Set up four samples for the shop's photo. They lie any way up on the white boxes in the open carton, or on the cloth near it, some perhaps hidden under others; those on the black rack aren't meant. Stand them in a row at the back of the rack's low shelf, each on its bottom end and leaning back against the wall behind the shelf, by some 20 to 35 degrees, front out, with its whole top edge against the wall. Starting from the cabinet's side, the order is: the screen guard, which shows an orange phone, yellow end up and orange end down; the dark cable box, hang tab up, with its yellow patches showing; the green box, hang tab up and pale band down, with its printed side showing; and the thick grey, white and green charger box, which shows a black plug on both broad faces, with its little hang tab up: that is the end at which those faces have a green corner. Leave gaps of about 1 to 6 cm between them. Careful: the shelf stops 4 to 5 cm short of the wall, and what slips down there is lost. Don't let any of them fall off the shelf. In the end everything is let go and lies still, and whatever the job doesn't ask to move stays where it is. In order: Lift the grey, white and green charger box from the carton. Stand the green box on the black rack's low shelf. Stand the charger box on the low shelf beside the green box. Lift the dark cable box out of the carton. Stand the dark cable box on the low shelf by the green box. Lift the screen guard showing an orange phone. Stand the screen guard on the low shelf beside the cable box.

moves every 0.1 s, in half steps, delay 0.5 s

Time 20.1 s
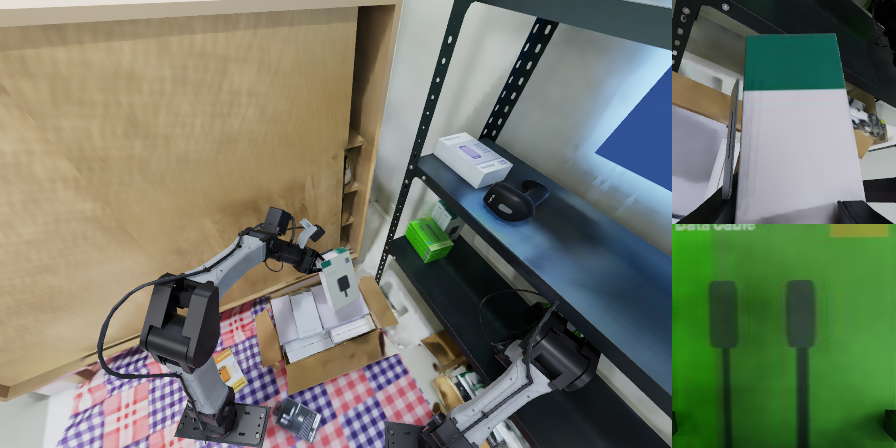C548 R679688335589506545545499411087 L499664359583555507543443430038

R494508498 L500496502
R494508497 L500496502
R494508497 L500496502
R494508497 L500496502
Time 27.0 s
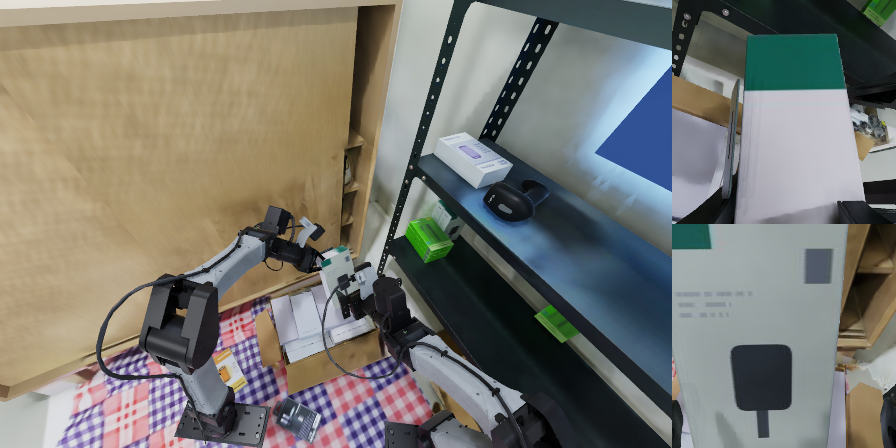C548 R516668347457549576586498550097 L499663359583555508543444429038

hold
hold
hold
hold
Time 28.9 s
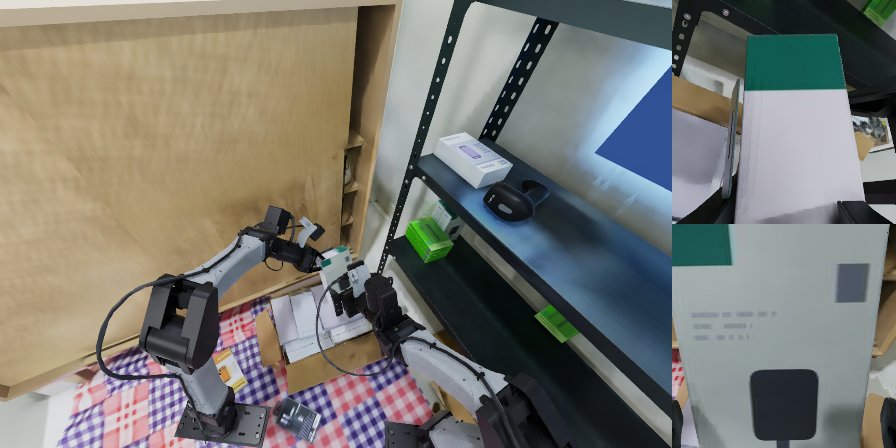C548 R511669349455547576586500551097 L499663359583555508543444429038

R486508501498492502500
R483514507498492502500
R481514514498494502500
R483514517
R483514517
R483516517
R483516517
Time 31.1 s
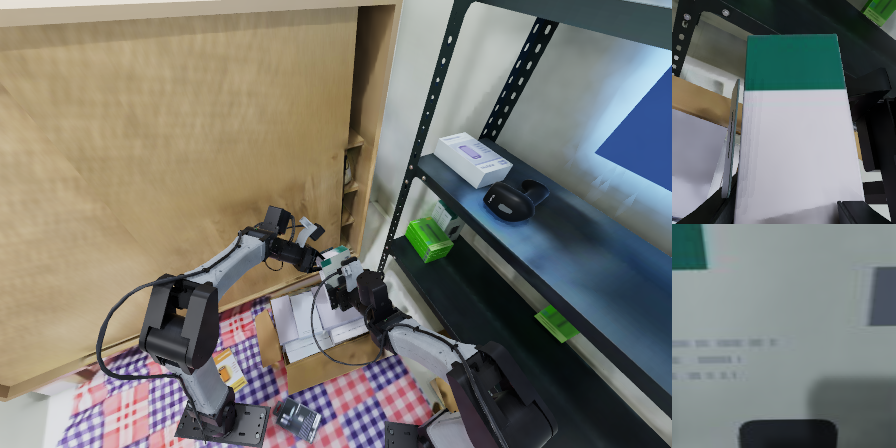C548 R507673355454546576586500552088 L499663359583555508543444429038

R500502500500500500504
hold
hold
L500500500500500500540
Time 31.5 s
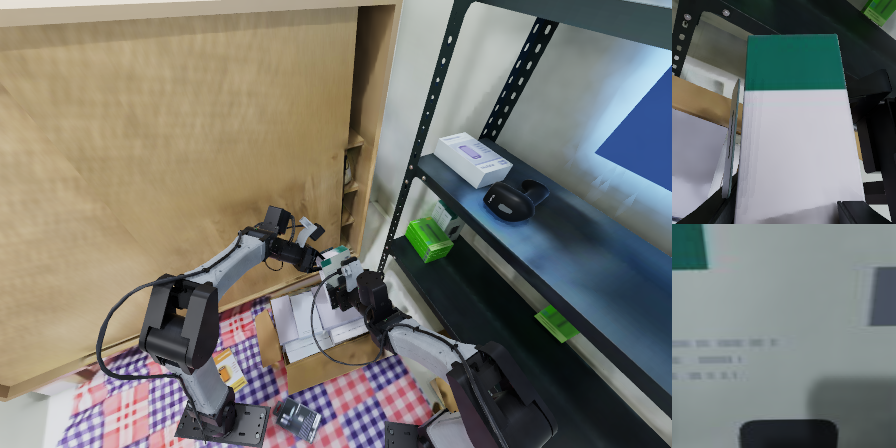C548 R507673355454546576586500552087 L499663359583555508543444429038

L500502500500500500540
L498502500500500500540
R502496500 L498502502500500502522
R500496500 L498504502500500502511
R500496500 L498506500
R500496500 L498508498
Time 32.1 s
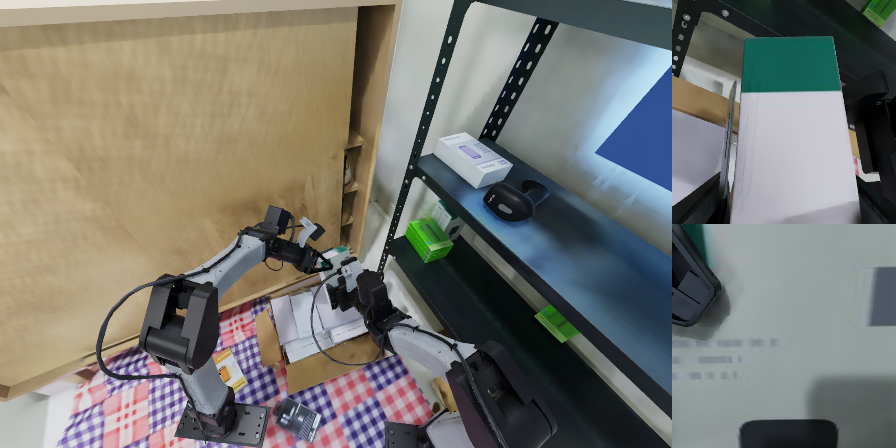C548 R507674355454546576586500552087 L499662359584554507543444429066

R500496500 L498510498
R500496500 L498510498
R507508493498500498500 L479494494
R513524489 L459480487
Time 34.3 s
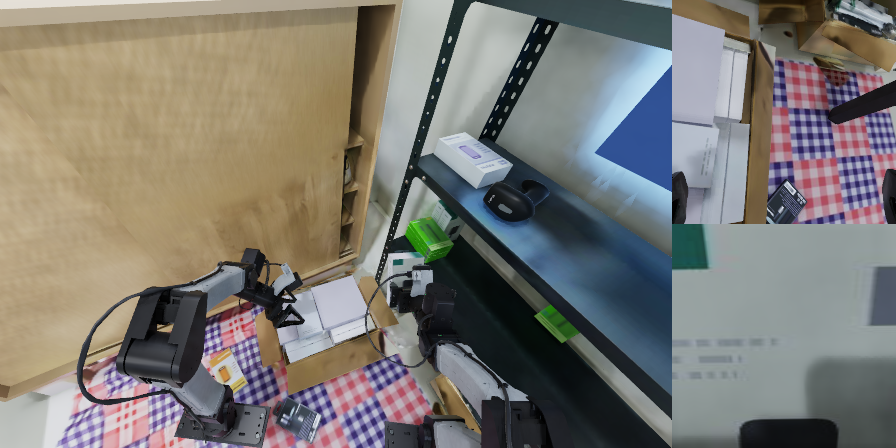C548 R560675353492545589600501509088 L478691333573568495534458416097

R638502443504536496500 L477656361496534554500
R642488446505536494500 L471652362497532558500
R640492442504536496500 L461650367501532560500
R640486440505536494500 L452646374507530562500
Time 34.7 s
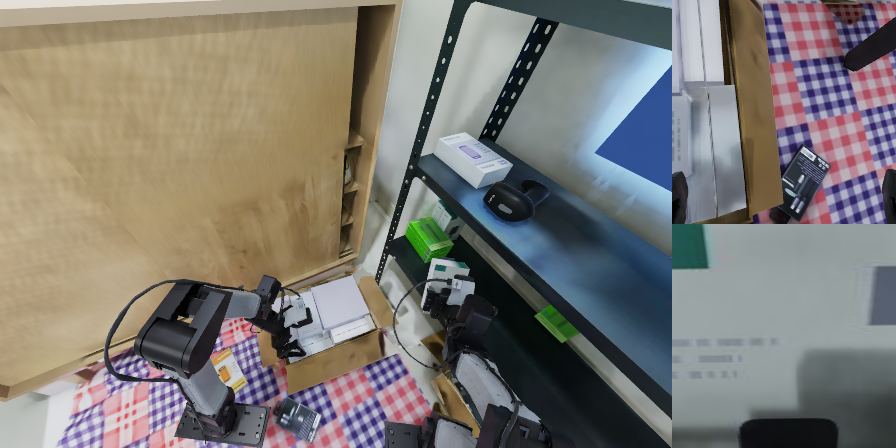C548 R592674346520542589598500479088 L482715318559580488519472406097

R639484436507536493500 L444646384513528559500
R639488432505536494500 L443644396519528557500
R639492428504536496500 L439644413522526552500
R638492426504536496500 L440642427528526548500
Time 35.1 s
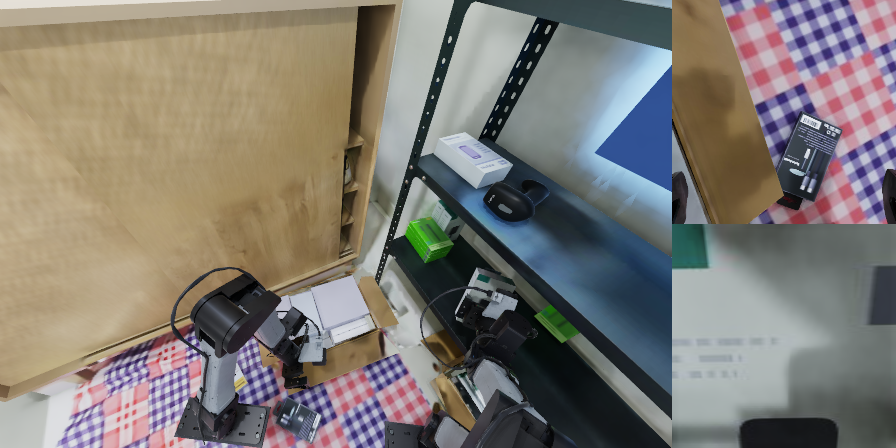C548 R614673337540539583590499457088 L487734303542589483501480402097

R638494425505536494500 L435636441529522542500
R638496421505536494500 L434628457529520536500
R636504419506536496500 L436610481526512528500
R634504419506538498500 L438596499522508526500
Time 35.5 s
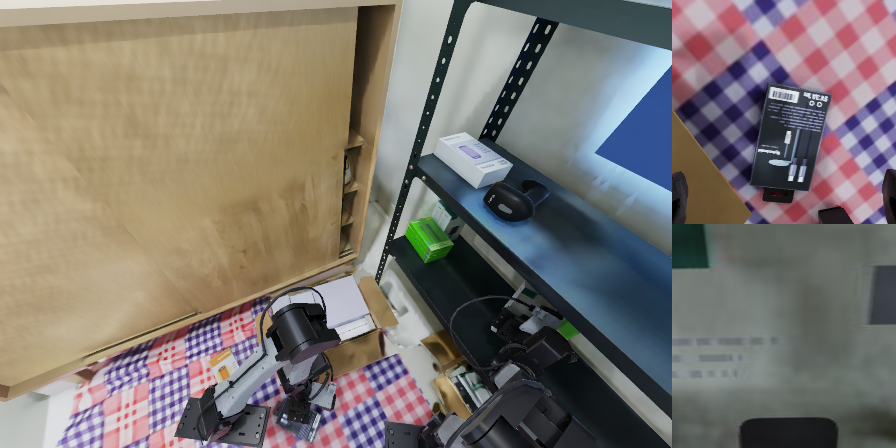C548 R641673324562535570575498434088 L488759283517597484477488403097

R623508432506532498500 L441574515518502521500
R614508443506528498500 L442560525516500519500
R589516459504520502500 L438538521511498517500
R570522472500514506500 L431524516510500519500
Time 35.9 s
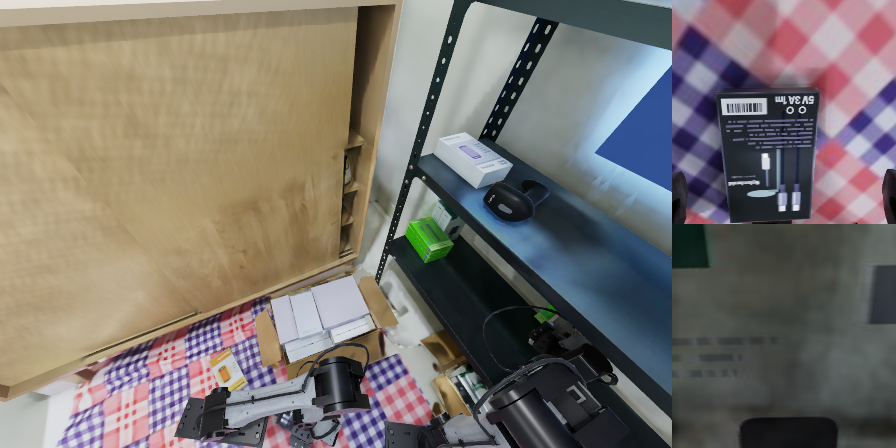C548 R664673312576531556560497420088 L488780272503600492462494408097

R549522482500508506500 L427514514510500519500
R535522487498506506500 L427514512510500519500
R523526486499504508500 L437514513509500515500
R515526485499504508500 L447516514509500513500
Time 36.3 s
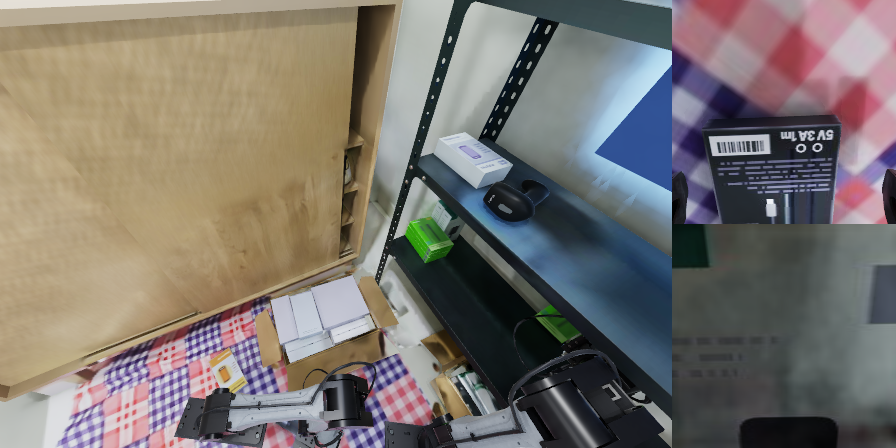C548 R681675304584529546549498413088 L490789272502600496461498408097

R511518485498504506500 L445516513509500513500
R511510485 L441514513509500515500
R507502491 L435514511509500515500
R506498500500500500500 L433514512509500517500
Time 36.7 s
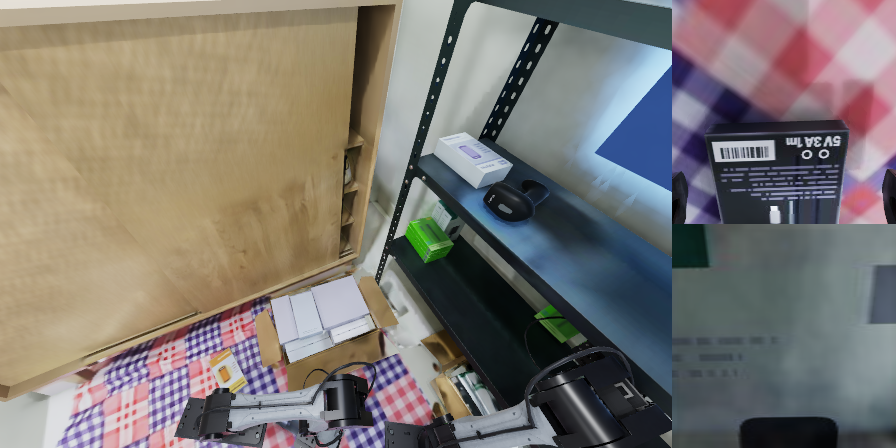C548 R688679303584532543546499411088 L490790273503600497461498408097

R506500498 L433514512507500517500
R506500496 L431514512507500517500
R506500496 L429514510507500517500
R506500496 L429514510507500517500
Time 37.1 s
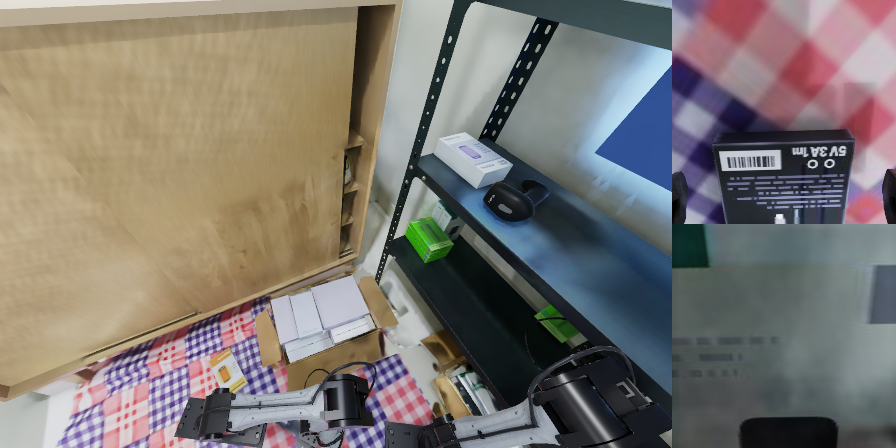C548 R689681303584534543546499411088 L492790273504600497461499408097

R506500496 L431514512507500517500
R506500496 L431514512507500517500
R506502496 L431514512507500517500
R504504496 L431514510507500517500
R502504498 L431514510507500517500
R500504496 L441510509507500515500
R502502496 L448506508507500513500
R500502496 L450506508507500513500
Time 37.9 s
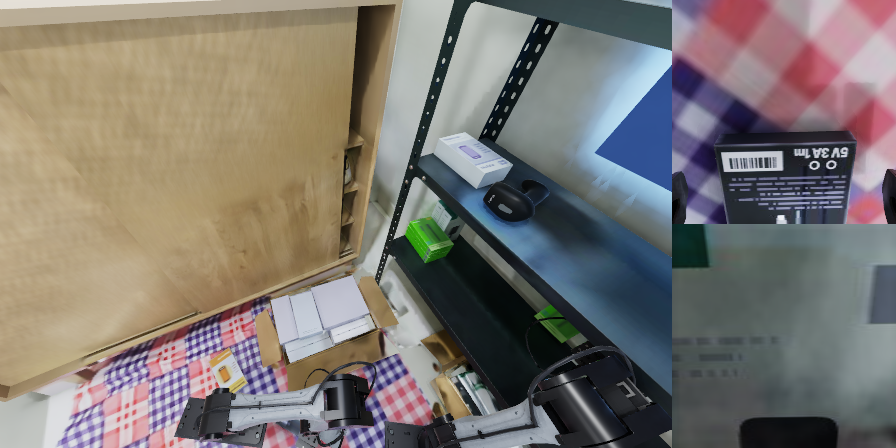C548 R689680303584534543545499411088 L492790273505600497461499408097

R502502496 L450506508505500512500
L450506506505500512500
R502502496 L450506506505500512500
R502502498 L450506506505500514500
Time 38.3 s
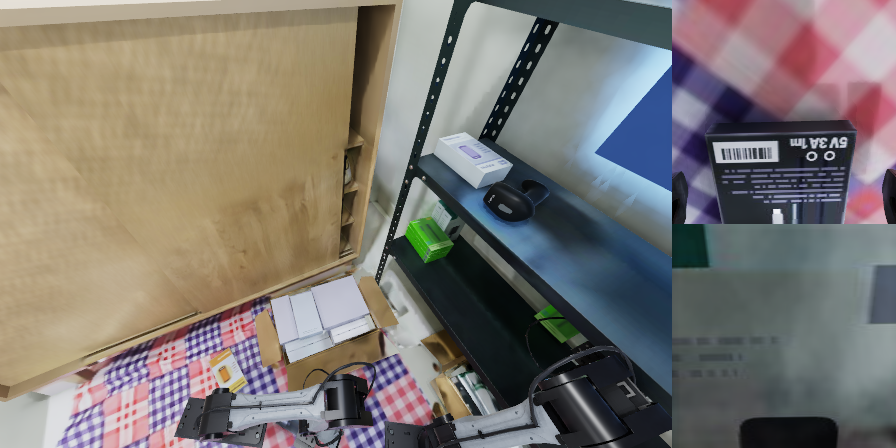C548 R689681303584534543545499411088 L490791274503600498462499408097

R502502496 L450506506505500514500
L450506506505500512500
L450506506505500512500
L450506506505500514500
R500500500 L500500500500500500500
hold
L494500500
L488500501
L472500502502500506500
L448504504505500514500
L434504505505500518500
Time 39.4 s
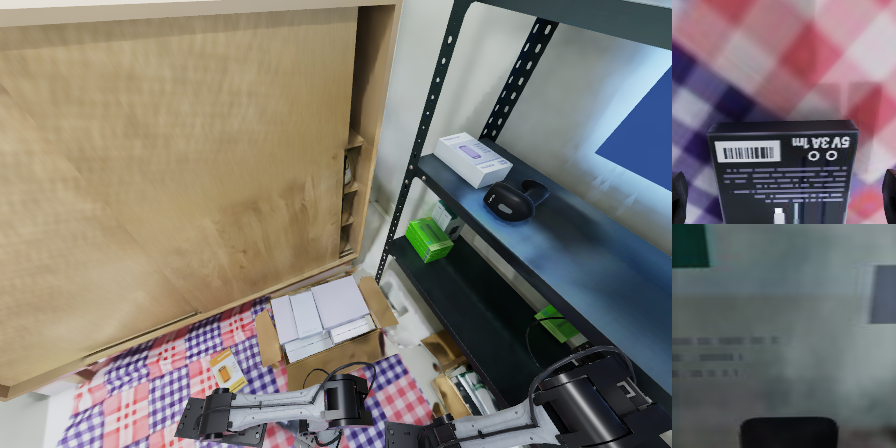C548 R689681303584534542545499411088 L490791274503600498462500408097

L434504505505502516500
L436504505505502516500
L440504507505500516500
L444506507505500514500
L444506507505500514500
L444506507505500514500
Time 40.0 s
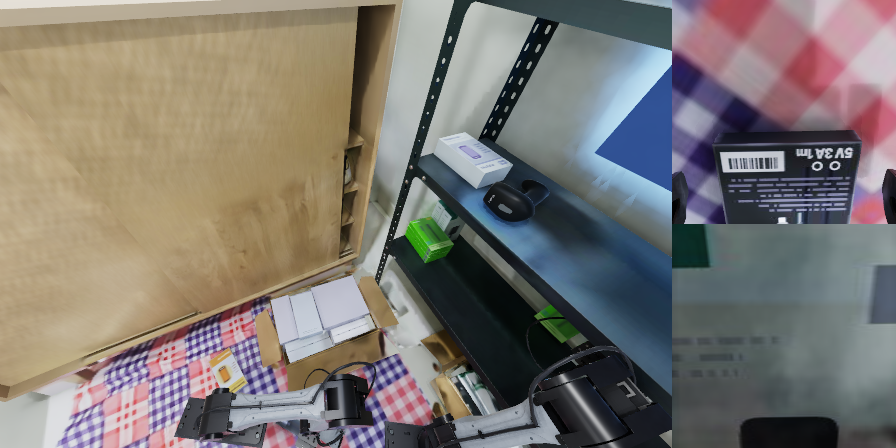C548 R689681303584534542545499411088 L491791274504600498462500408097

L444506507505500514500
L444506507505500514500
L452504506505500512500
L472502504505502508500
L492500503
hold
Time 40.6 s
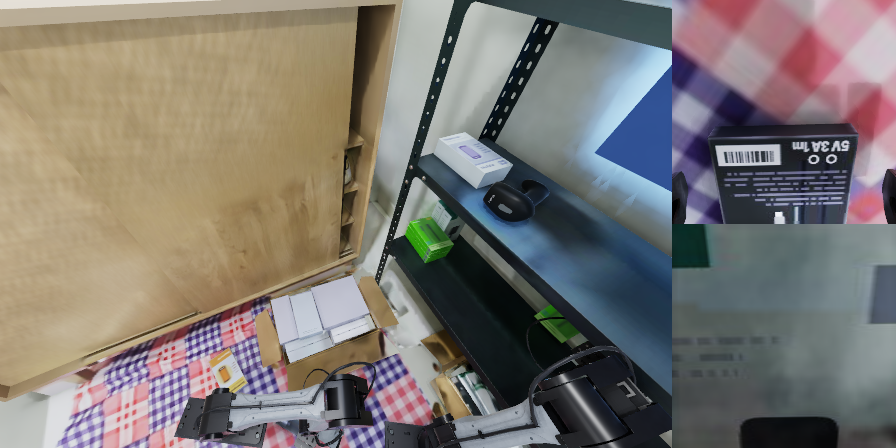C548 R689681303584534542545499411088 L489791274502600498462499408097

hold
hold
R500500500 L512510505500500500500
R500502500 L529520510500498496500
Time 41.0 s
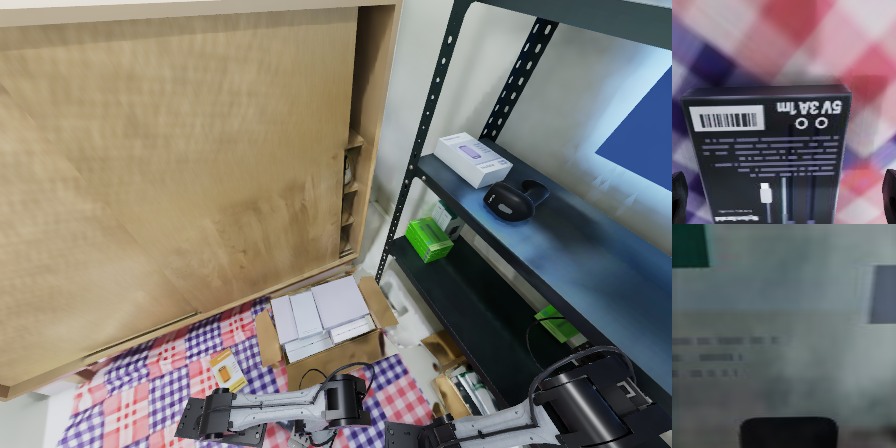C548 R689681303584534542545499411088 L484792274498600500462499408097

R500504500 L533526509502496494500
R500506500 L525524506502494494500
R500506500 L500514500500496500500
R500506500 L482506497498500504500
R500506500500500500514 L488502499
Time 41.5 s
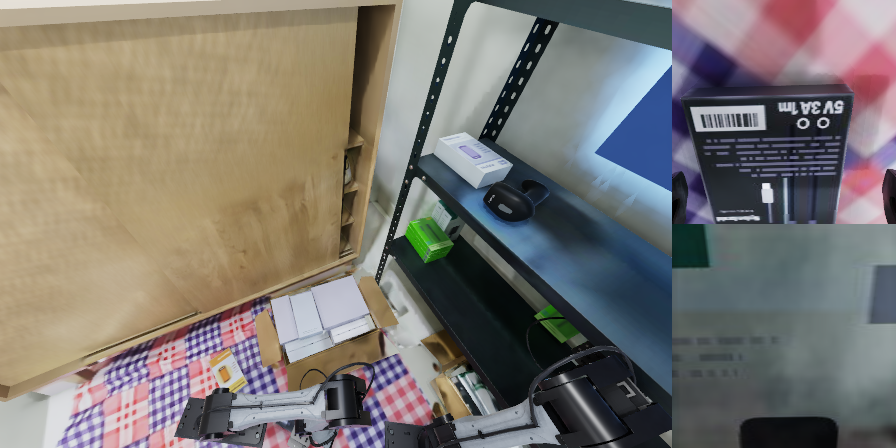C548 R689681303584534542545499411088 L485793275498600500462500408097

R500506500500500500510 L490502499
R500506500500500500507 L490502499
R498510500 L490502499
R496514498 L492500501
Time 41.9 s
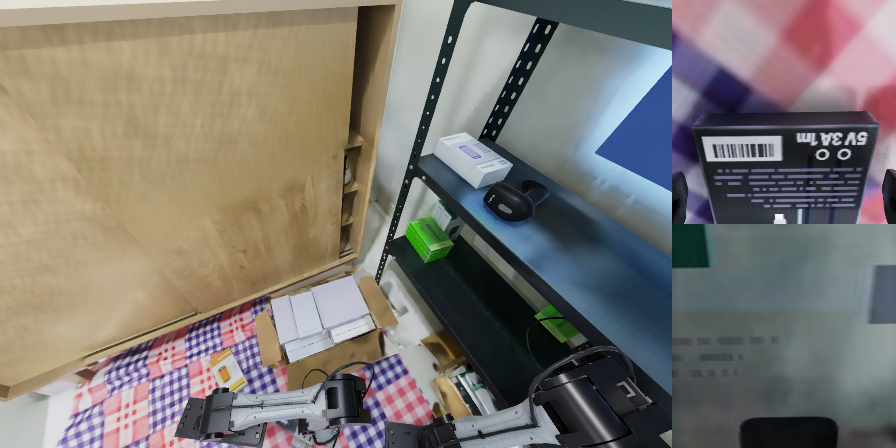C548 R689681303584534542545499411088 L487795275499600501462500407097

R496512498 L492500501
R496512498 L494500500
R496512498 L494500500
R496512498 L494500500
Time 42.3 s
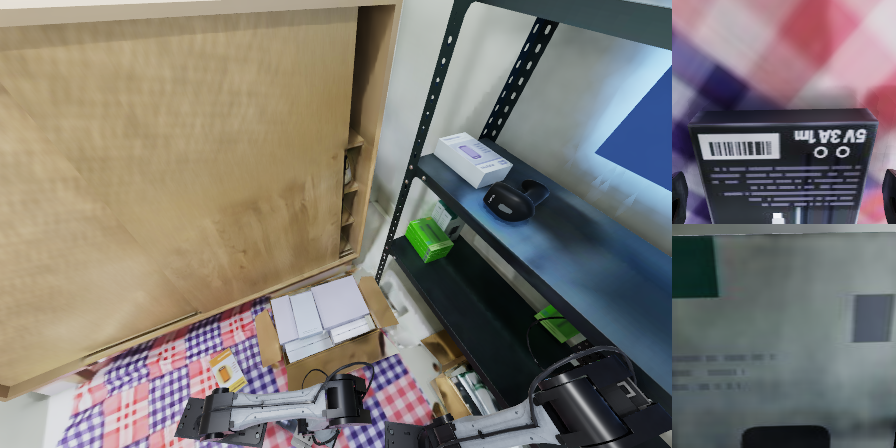C548 R690680303584533543545499411097 L486796275499600501462500407097

R496512498 L494500500
R496512498 L494500500
R496510498 L494500500
R496508498 L494500500
R496506498 L494500500
R496506498 L496500500
R496506498
R496506498
R496506498
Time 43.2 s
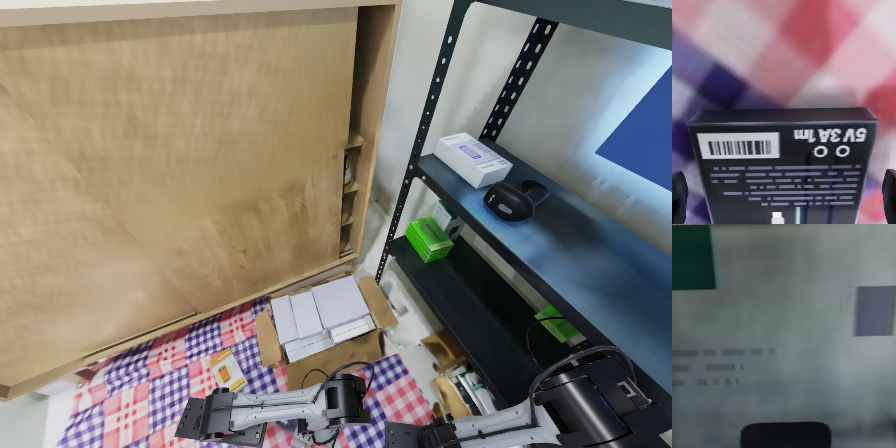C548 R690681303584533543545499411097 L486796275499600501462500407097

R496506498
R496506500
R498506498
R498506500
R498506500 L500506500
R498506500 L502512500
R496506500 L504520502
R496506500 L512526503500502494500
R496506500 L514526503500502494500
R498506500 L510526501
R498504500 L518518501500500494500
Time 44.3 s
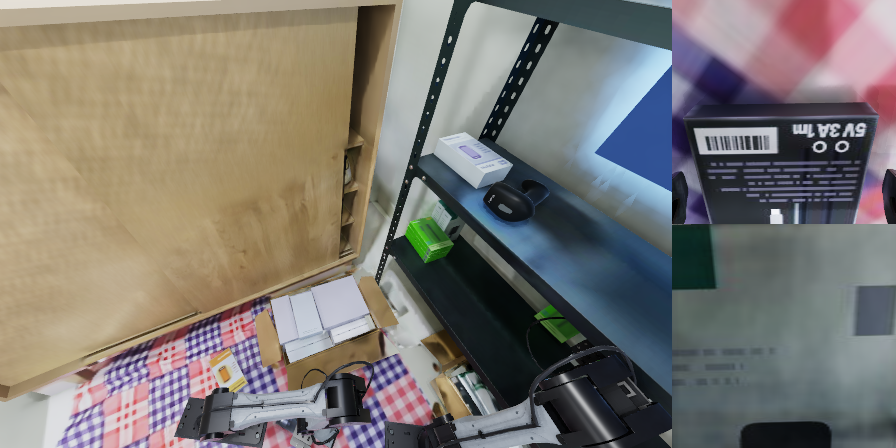C548 R690681303584533543545499411097 L484796275497600500462499407097

R498504500 L518510501500498494500
L520504500500498494500
L520502500500498494500
L522502500500498494500
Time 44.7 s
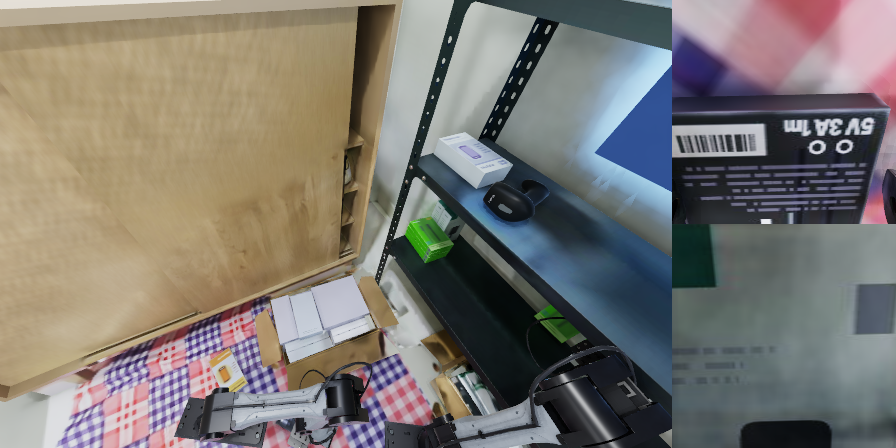C548 R689681303584533543545499411097 L482800276496600500462499408097

R498504500 L522502500500500494500
L522502502500498494500
L522502502500498494500
L522502500500498494500
L522502500500500494500
L522502500500500494500
L522502500500500494500
L522502500500500494500
L522502500500500494500
L518502499
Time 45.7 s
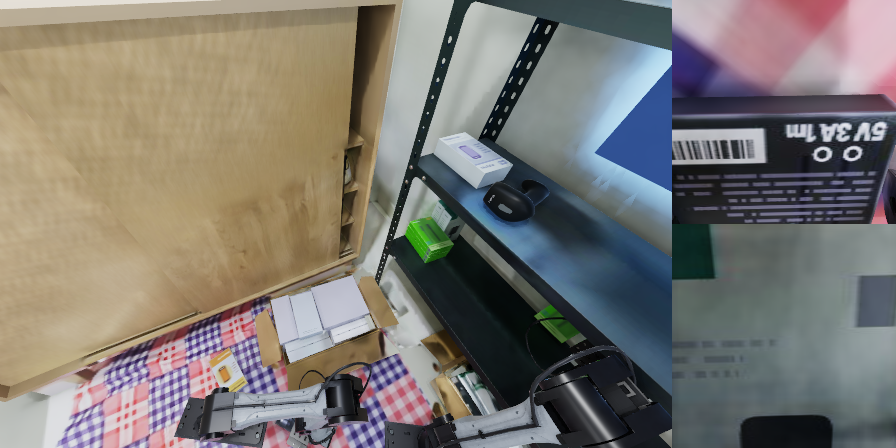C548 R689681303584534542545499411097 L482801276496600500462499407097

L516502499
L516502499
L516502499
L516502499
L512500499
L506500498
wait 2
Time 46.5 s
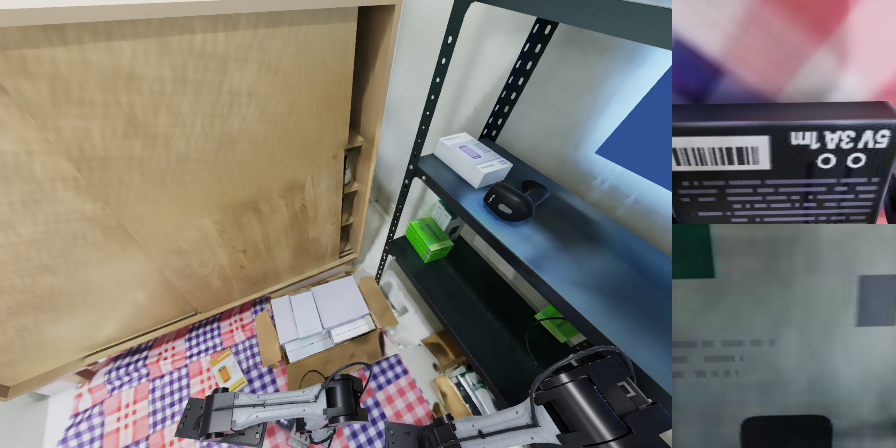C548 R689681303584534542545499411097 L483801276497600500462499407097

hold
hold
L502500498500500498494
L502500498500500498494
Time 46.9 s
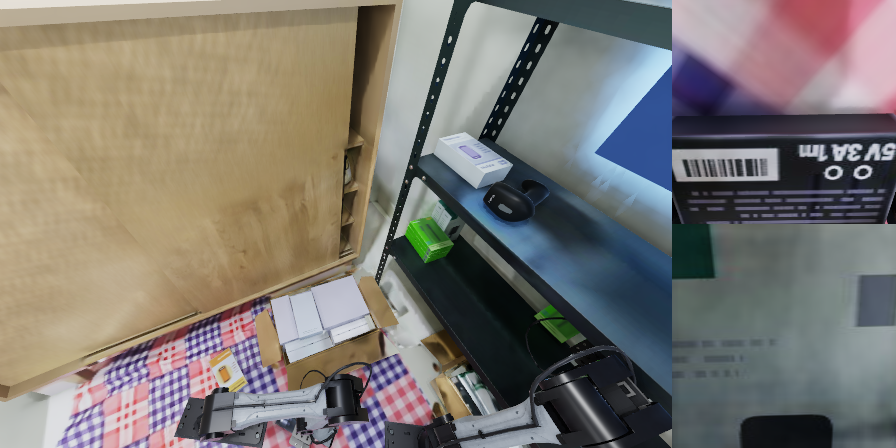C548 R689681303584534542545499411097 L484801276498600501462500407097

L498500498500500500488
L496500498500498502488
L496500500500498502488
L496500498500498502494
L496500500500498502494
R492476497502500498500 L501474492500498500494
R484450495502500496500 L509450483500498498504
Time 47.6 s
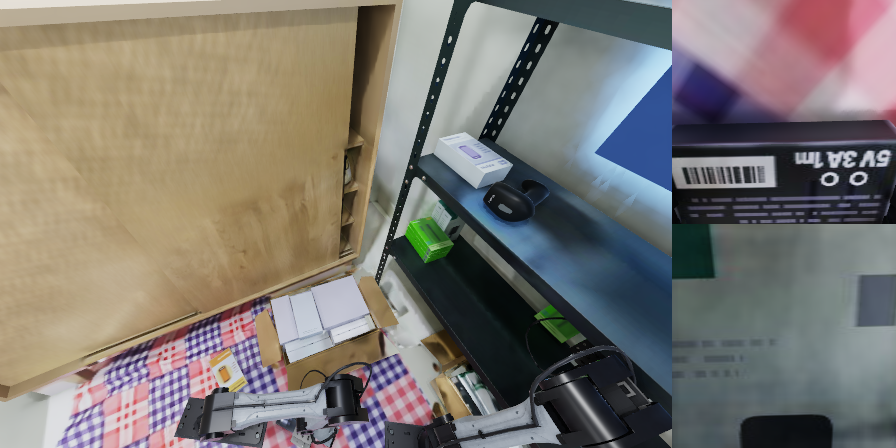C548 R689681303584534542545499411097 L485801276499600501462500407089

R477440494502500494500 L530418469501502490500
R479420494503500488500 L571398464502504476500
R475424490503500488500 L608382473503504462500
R467442487501500492500 L613376485503504458500
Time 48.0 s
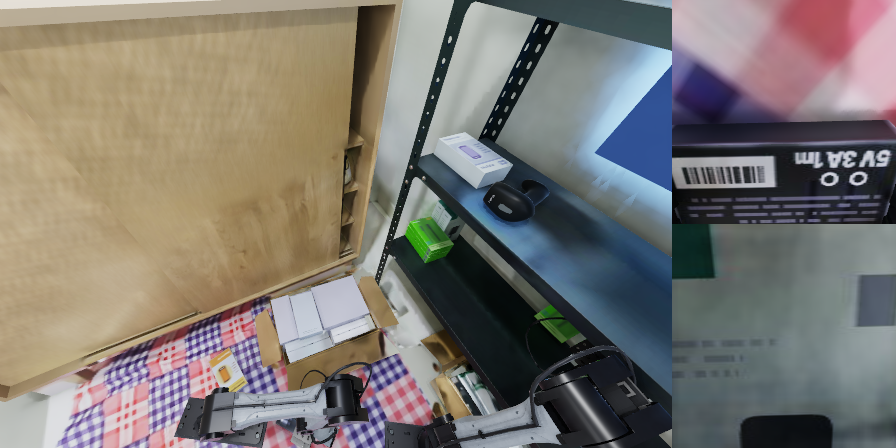C548 R689682303584534542545499411097 L485801276499600501462500407089

R445458484502498500500 L609370505504506455500
R424466484502496504500 L604366520508510455500
R406468504507488515500 L599362538512514453500
R396468525510482523500 L597360554516516451500
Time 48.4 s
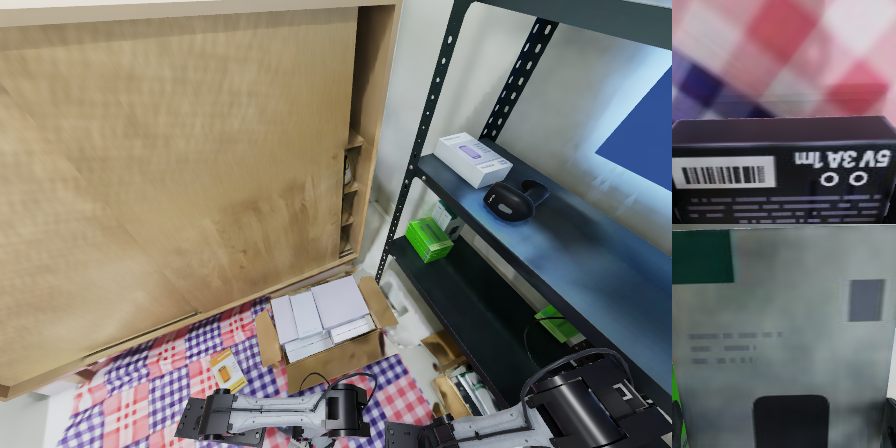C548 R685678302583535542545500411097 L487791271504600501459502409089

R397448561518474529500 L586360573518518452500
R395432591525468532500 L577362578520520454500
R387432610529464538500 L571360583522522452500
R387430614531464542500 L567360583522524450500
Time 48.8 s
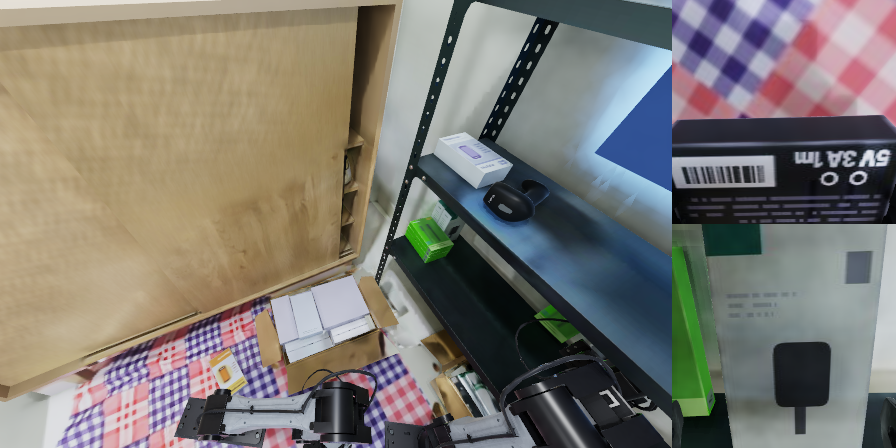C548 R672678299580543543546502411097 L506768271532595501457516411089

R385426612532464546500 L559362585524526452500
R379428610532464548500 L557360586524526452500
R377436610530464552500 L559352587528528448500
R370444609529464558500 L561344589530528445500
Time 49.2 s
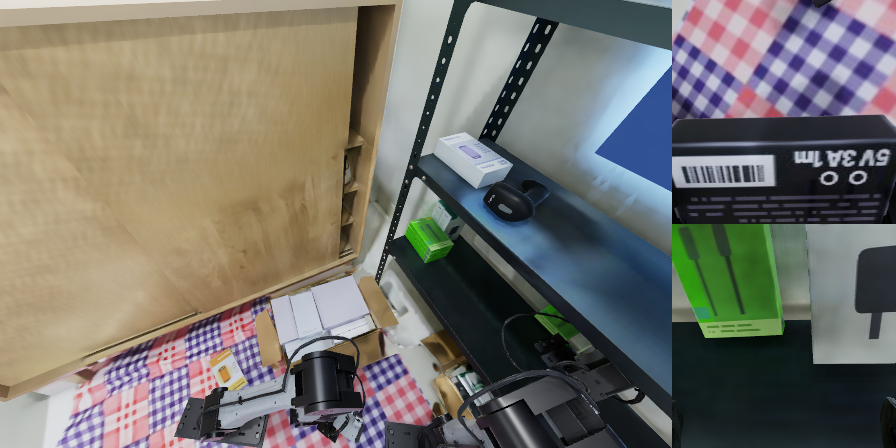C548 R655678306562558552553518417097 L518750283553585506460532414089

R368442605527464560500 L555342590532530445500
R366444603525464564500 L555336590532530445500
R366444599523462566500 L551330590533530443500
R363442595522462568500 L547328586534530445500
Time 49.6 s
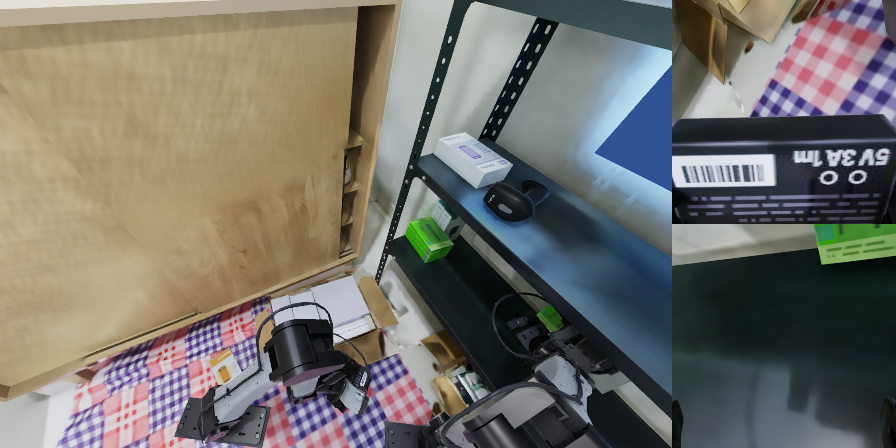C548 R633677321530569566556543429097 L526731299573568511464551421089

R363436593520460569500 L539332581532530447500
R363434591520460569500 L534332575532528449500
R364432585518458569500 L528356568527526458500
R366432577514458569500 L521382560521524464500
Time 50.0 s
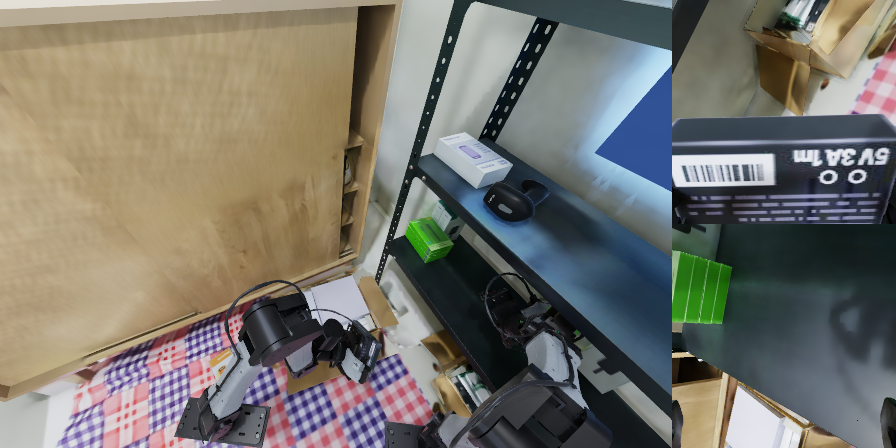C548 R611674336494567574549567444097 L533711316588546511473568432089

R368446559510460567500 L516396553520522470500
R371460541503462564500 L512410547516520475500
R386470523498470552500 L509428539510516481500
R399478512497476542500 L507436536509514483500
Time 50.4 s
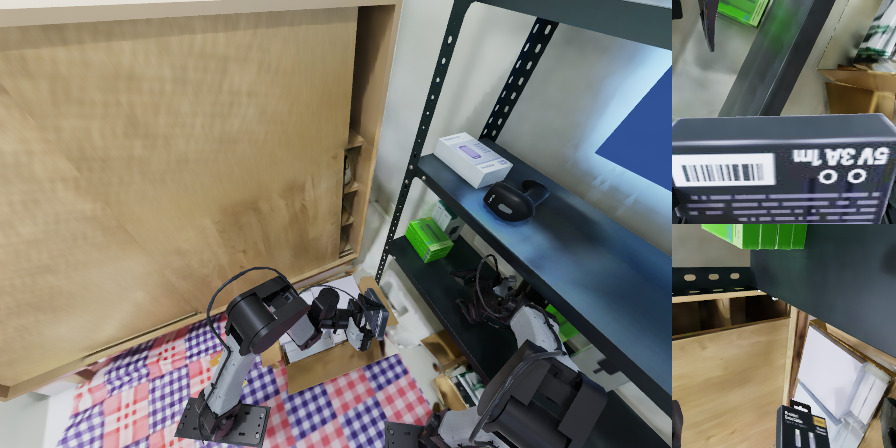C548 R589671350457554572532584455097 L539691332598521507486582444089

R420478499498484530500 L507438536507512483500
R431480488496490520500 L505440538507510483500
R457482485495494514500 L502460526503508490500
R473476490499496508500 L501478514500504496500
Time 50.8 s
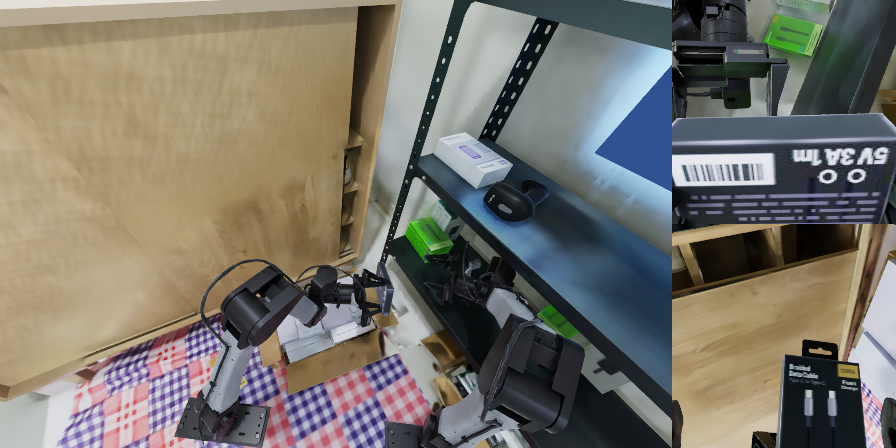C548 R567667362428532562511593464097 L543673343600502499497590456089

R488468495 L500488506
R488466495506496502500 L500490506
R488480495504496502500 L500492506
R490492497502494502500 L498496506496500500500
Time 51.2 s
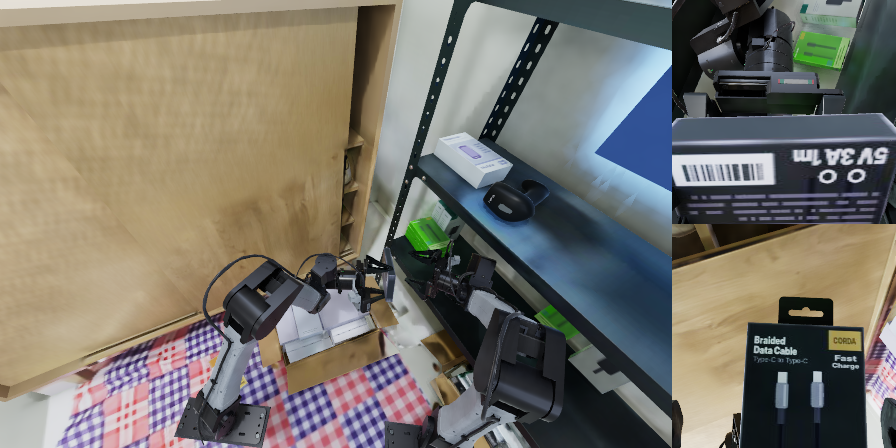C548 R557667362422525558503593464097 L544665349600494493503592461089

R490492497504494500500 L498496506
R490490497504494500500 L499496508
R490488499506494500500 L499496508
R490488499506494500500 L499494508
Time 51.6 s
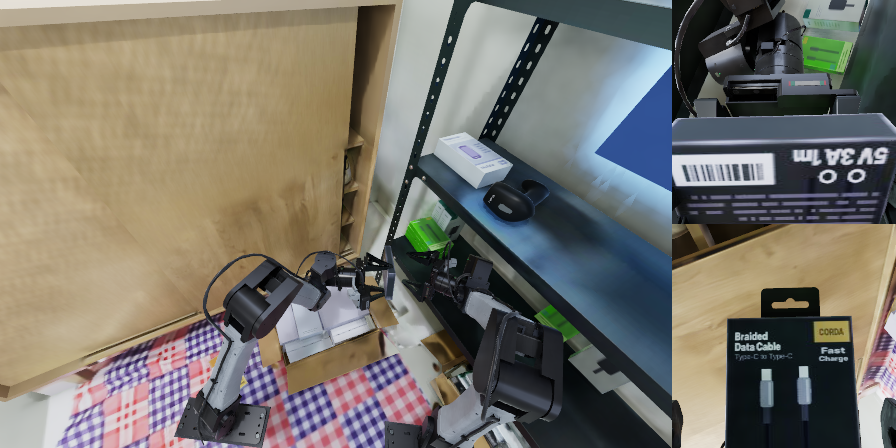C548 R557668362422524558500592461097 L544665348599494492503592461089

R490488501506494500500 L499494508
R490486501508494499500 L499494508
R490486499508494499500 L499494508
R490488499506494500500 L499496508
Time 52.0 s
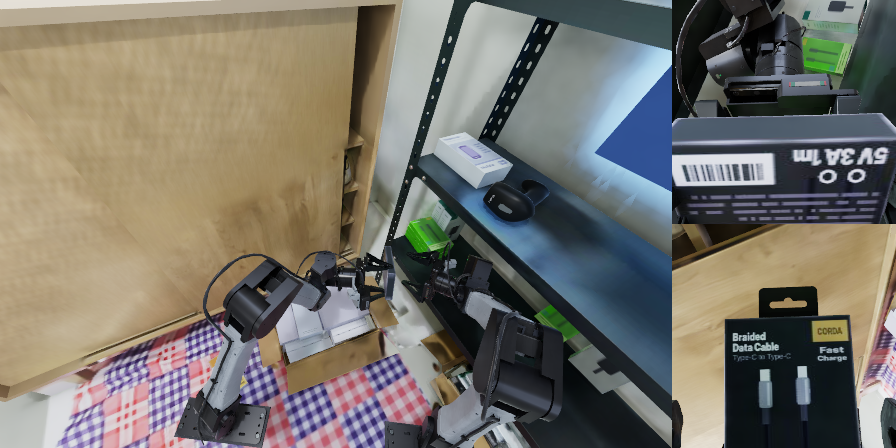C548 R557668362422525557500592460097 L544665348599494492502592461089

R490488499506494500500 L499494508
R490488501508494499500 L501494508
R490488499506494500500 L501494508
R490488499506494500500 L500494506
R490488499506494500500 L500494506
R482484495508494497500 L500494506
R473480490510494497500 L501494508
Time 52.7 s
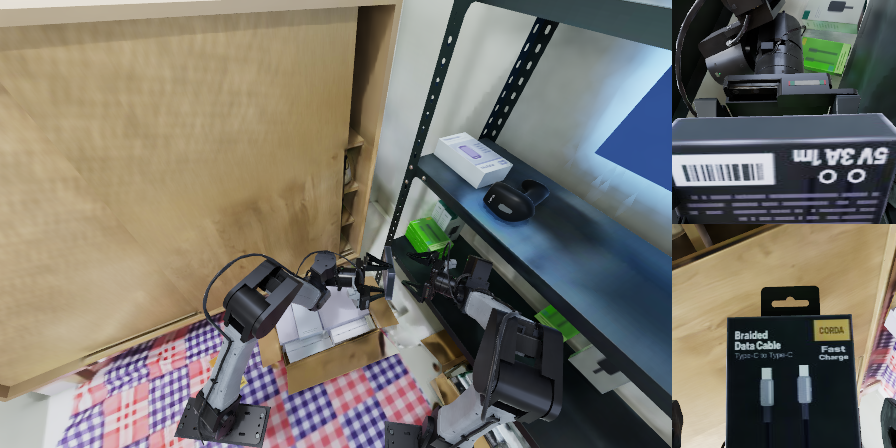C548 R557668362422525557500592460097 L544665348599494492502591459089

R465484489510492497500 L500492506
R463484487510492497500 L500494506
R467476491510492497500 L500494506
R469472494508492497500 L500494506
R480480498506496498500 L500494506
R488492499502498500500 L500494506
R494492498 L500494506
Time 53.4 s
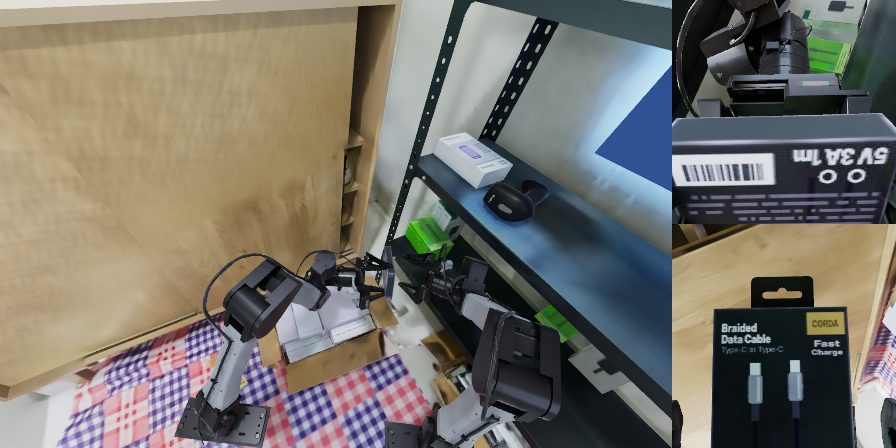C548 R553670360420524555501592461097 L544665348599494492502591459089

R494490498 L500496504
R494488500
R494488500
R494488500
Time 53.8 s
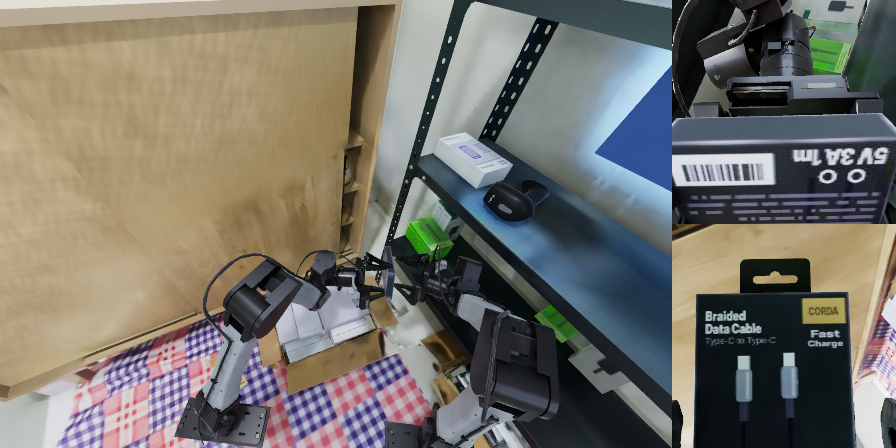C548 R550670360419525554501591460097 L544665348599494492502591459089

R494488500
R494488500
R494488500
R494490500
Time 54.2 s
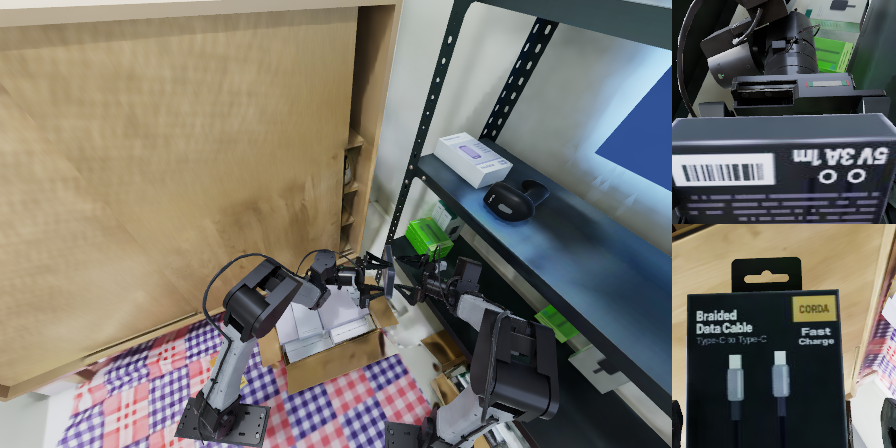C548 R550670360419525554501591459097 L544664349599494492502591459089

R496490498
R498490498
R498490500
R498490498
R498490500
R498490500
R498490498
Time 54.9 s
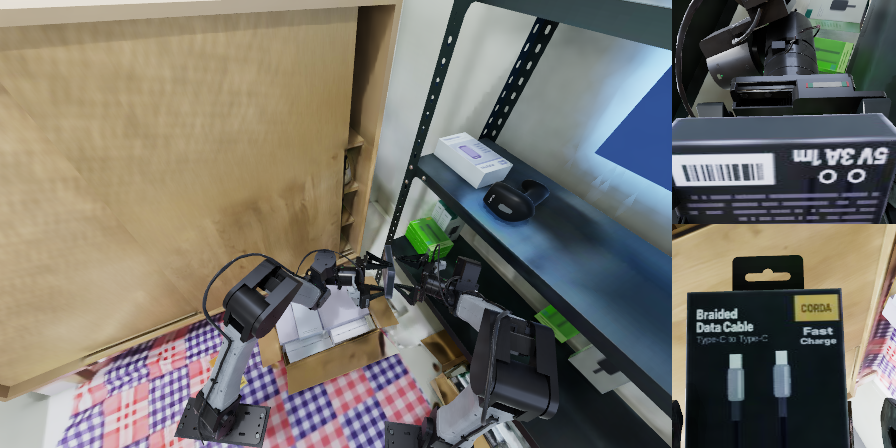C548 R550670360419525554501591459097 L544664349599494492502591460089

R498490498
R498490500
R498490500
R494486498506496502500
R490480497508492505500
R492484497506494503500
R496492498502498502500
R498496498
R498496498
R496496496
R498496498
R498496498
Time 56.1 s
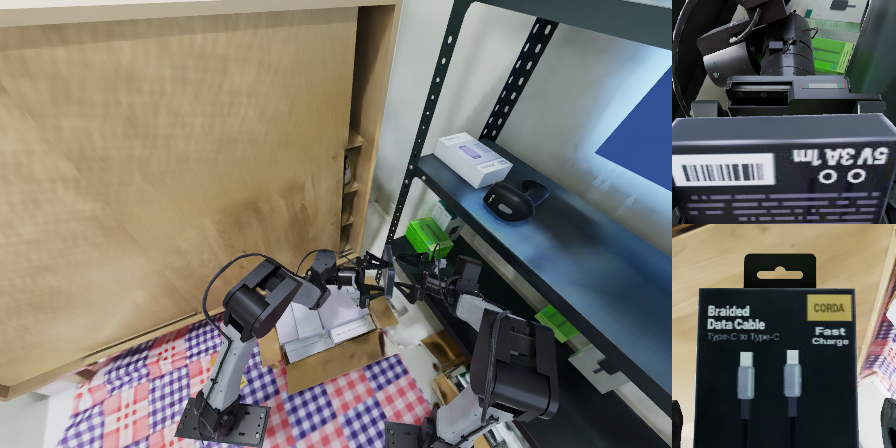C548 R550669360419523554501593462097 L544664349599494492502591460089

R498496498
R498496498
R498496498
R498496498
R498496498
R498496498
R498496498
R498496498
R490496499
R484496497500496502500
R473496494498492504500
R469498492497488506500
R470488498500486506500
R472480506504488504500
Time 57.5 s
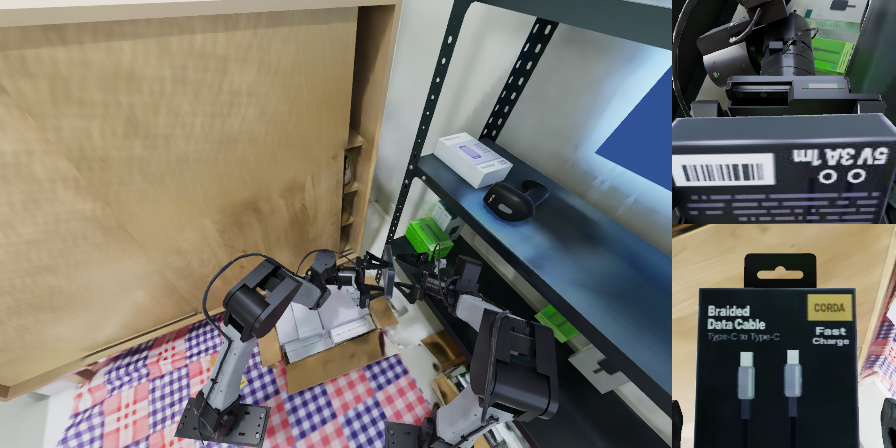C548 R549669360419522553501593463097 L544664349599494492502591460089

R484490505502494502500
R494500504498500500500
R502502506
R502502506
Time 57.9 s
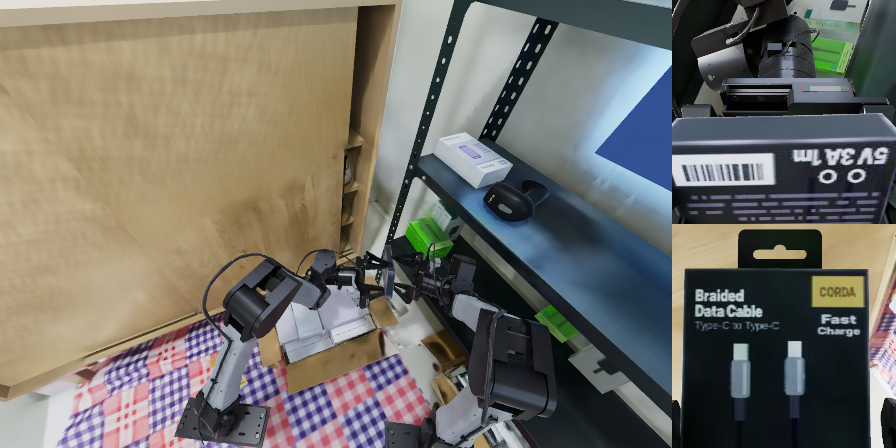C548 R544668359415521549502593462097 L544664349599494492502591460089

R502502506
R502502506
R502502506
R502502504
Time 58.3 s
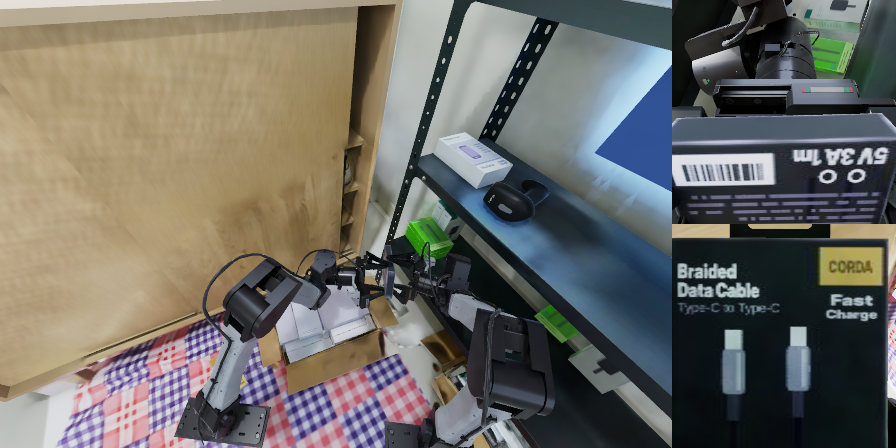C548 R542668359414521547502592462097 L544664349599494492502591460089

R502502506
R502502506
R502502504
R502502506
R502502506
R502502504
R502502504
R502502506500502498494
R502502506500502498494
R502502504500502498488
R502502504500500498488
R502502504500500498488
R502500504500500498494
R502500506502500498494
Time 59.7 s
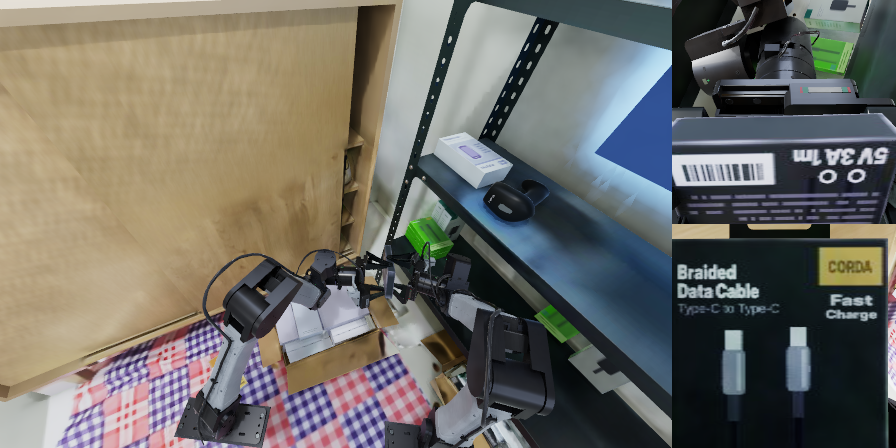C548 R542668359414521547502592462092 L544664349599494492502591460089

R502500506502500498494
R502500506502500498504
R502500506
R502500506
